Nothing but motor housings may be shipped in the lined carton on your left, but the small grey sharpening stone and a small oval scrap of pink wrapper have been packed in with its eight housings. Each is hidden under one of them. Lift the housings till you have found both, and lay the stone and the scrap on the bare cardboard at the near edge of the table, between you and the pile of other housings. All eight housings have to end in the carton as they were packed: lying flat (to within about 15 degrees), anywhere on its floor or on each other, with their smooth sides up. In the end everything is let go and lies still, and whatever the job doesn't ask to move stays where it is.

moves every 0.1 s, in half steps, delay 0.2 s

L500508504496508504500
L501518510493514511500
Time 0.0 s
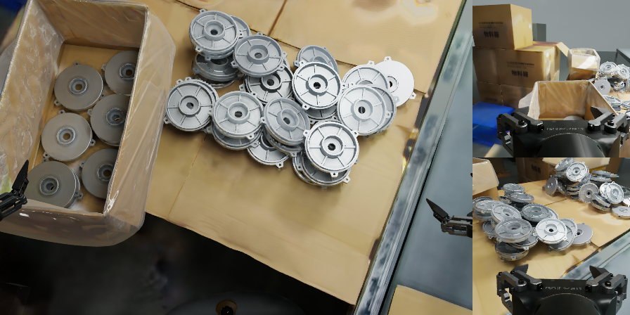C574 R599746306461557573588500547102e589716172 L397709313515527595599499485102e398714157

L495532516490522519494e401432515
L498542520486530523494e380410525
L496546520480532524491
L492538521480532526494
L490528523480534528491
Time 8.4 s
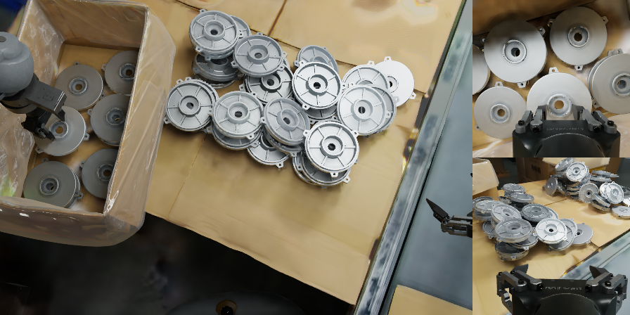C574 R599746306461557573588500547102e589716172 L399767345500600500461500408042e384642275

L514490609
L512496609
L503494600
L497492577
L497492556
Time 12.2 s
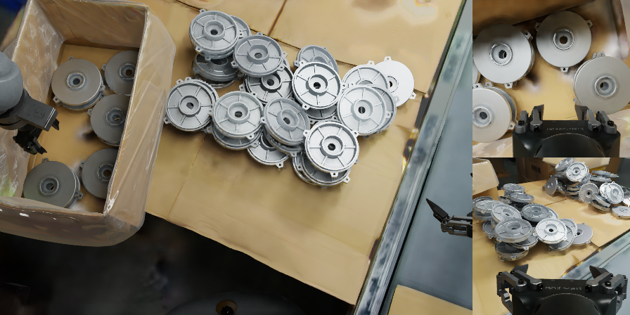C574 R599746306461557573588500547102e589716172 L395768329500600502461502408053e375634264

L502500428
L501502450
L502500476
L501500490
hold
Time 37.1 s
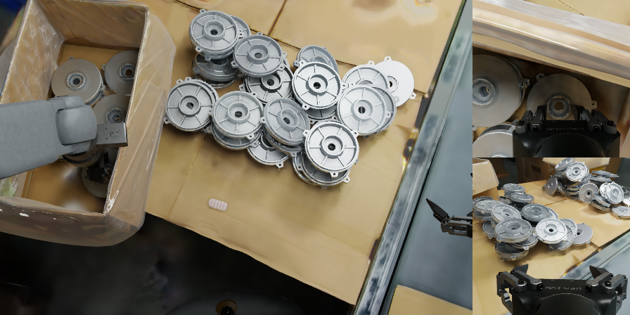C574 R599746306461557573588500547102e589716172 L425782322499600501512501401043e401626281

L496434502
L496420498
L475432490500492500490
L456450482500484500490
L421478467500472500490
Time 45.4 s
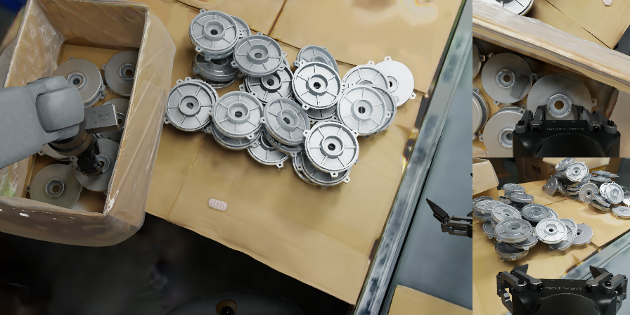C574 R599746306461557573588500547102e589716172 L424765322500600501521501402043e396618275

L500496504
L502496504
L502496504
L500496504
L500496504
L502496504
L502496504
L500496504
L500496504
L502496504
L502496504
L500496504
L500496504
L502496504
L502496504
L500496504
L500496504
L502496504
L502496504
L500496504
L500514502
L502534500
L502558496
L502566498e521540532
L502556502e525532530
L498542502
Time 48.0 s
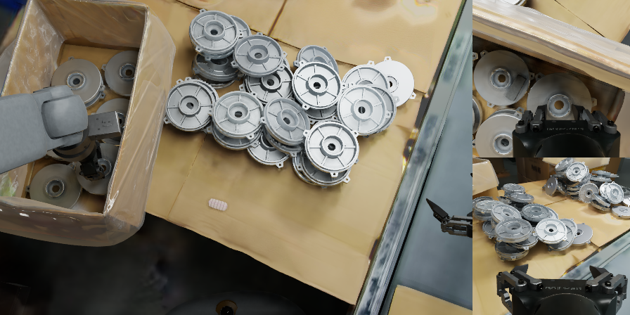C574 R599746306461557573588500547102e589716172 L424776321500600501521501402043e397623278

L498524504
L502512504
L503502506500502500514
L503498506500502500512
L502498504502500500509
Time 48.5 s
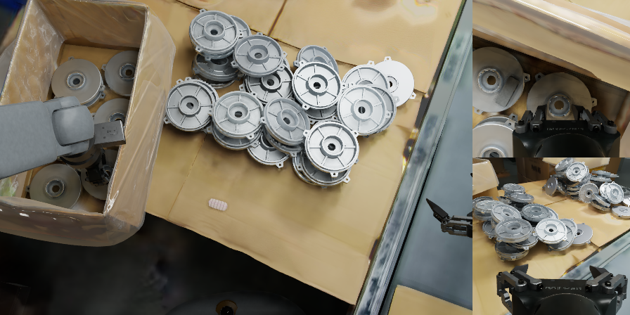C574 R599746306461557573588500547102e589716172 L424781321500600500520500402048e400627282

hold
Le508496501
Le508496503
hold
L500474504500494500500
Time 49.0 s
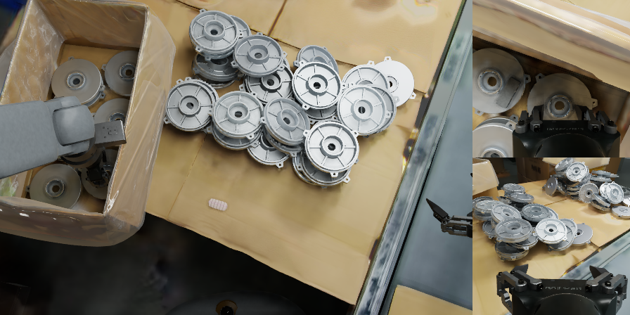C574 R599746306461557573588500547102e589716172 L424782321500600501520501402053e400626281

L500452504502488500500
L501444516506480497500
L506450518505472493500
L505468530507460493500
L504482540507450493500e497494494
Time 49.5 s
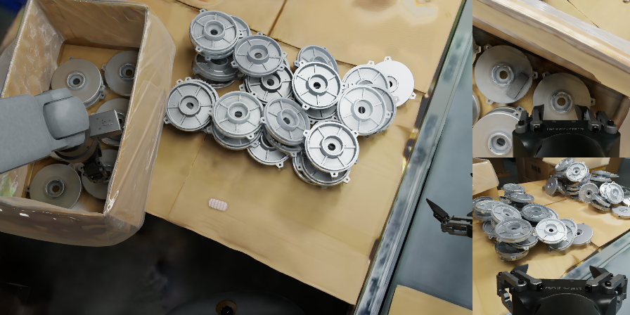C574 R599746306461557573588500547102e589716172 L424772323501600503535502406053e398622278

L504494548509444491507e506500503
L497496558511444493507
L495500553509442493507
L500504546509442491500e501512506
L502508540507450491500e513506511
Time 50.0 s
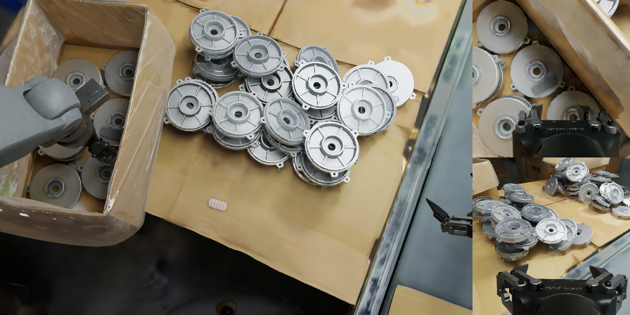C574 R599746306461557573588500547102e589716172 L425770336505599514580504440061e396623277

L497512536508456495500
L496520524506466497500
L503524514504478496500
L501516508502490498500e511508511
L500506504e513498507
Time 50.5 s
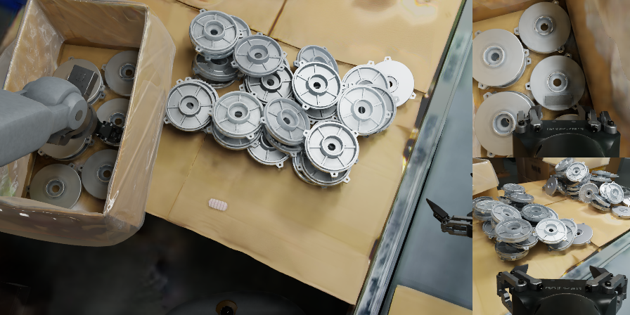C574 R599746306461557573588500547102e589716172 L425774342504598520595503467062e396625279

hold
L498496504
L498496504
L498496504
hold
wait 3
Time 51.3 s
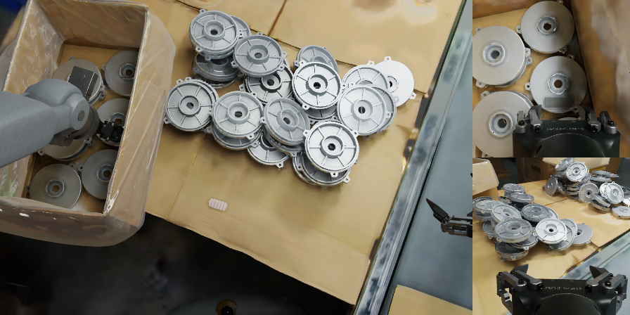C574 R599746306461557573588500547102e589716172 L425774343504598521595503469062e397627280

hold
L500514504
L503526508
L504534504
L504530504
L502520502e519508512
L504514500e519502510
